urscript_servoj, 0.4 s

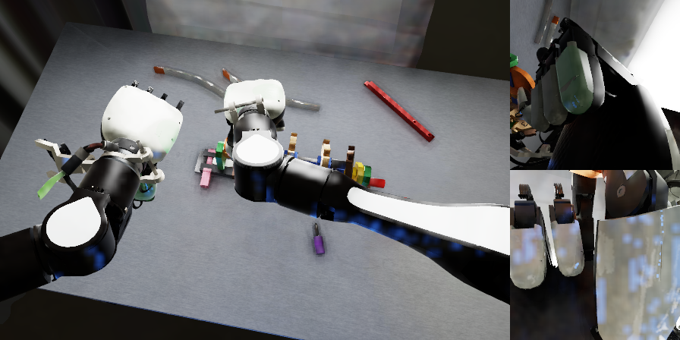R joints -10 -105 73 -71 -61 24, 477 86 122, 3 49 -87, -100 6 0, 16, tips 39 94 67, 42 56 74, 24 77 -1, 40 74 -13, 55 71 -26. L joints 13 -34 26 84 51 -8, 402 215 189, 17 -4 -98, 98 -11 17, 89, tips 14 -131 84, 17 -18 93, 15 -74 14, 32 -73 3, 49 -72 -7. Camera 152 16 750, 40 6 -92, 14 -99 0
servoj([-0.1763, -1.8340, 1.2698, -1.2454, -1.0579, 0.4196]) # right
rq_move(214) # right
set_thumb([0.039, 0.094, 0.067]) # right
set_index([0.042, 0.056, 0.074]) # right
set_middle([0.024, 0.077, -0.001]) # right
set_ring([0.040, 0.074, -0.013]) # right
set_little([0.055, 0.071, -0.026]) # right
servoj([0.2222, -0.5960, 0.4533, 1.4615, 0.8850, -0.1334]) # left
rq_move(14) # left
set_thumb([0.014, -0.131, 0.084]) # left
set_index([0.017, -0.018, 0.093]) # left
set_middle([0.015, -0.074, 0.014]) # left
set_ring([0.032, -0.073, 0.003]) # left
set_little([0.049, -0.072, -0.007]) # left

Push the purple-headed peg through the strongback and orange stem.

servoj([-0.1212, -1.7542, 1.1586, -1.2380, -1.0701, 0.3600]) # right
rq_move(193) # right
set_index([0.042, 0.057, 0.074]) # right
rq_move(0) # left
set_thumb([0.014, -0.130, 0.084]) # left
set_index([0.018, -0.019, 0.093]) # left
